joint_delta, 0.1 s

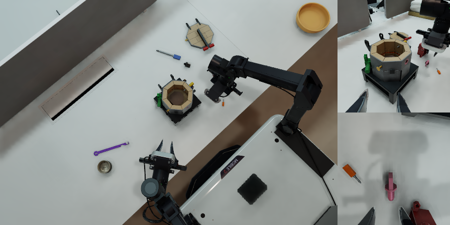R joints 17 101 77 -61 -4 -79, 325 -199 69, 3 9 -100, 99 10 4, 28. L joints -5 54 32 6 48 15, 291 154 223, 58 -79 -20, -81 -59 -2, 33. Camera 204 200 1200, 17 -13 -98, -69 -73 -2

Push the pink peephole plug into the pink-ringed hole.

R501513499509538505499 L500500500500500500499
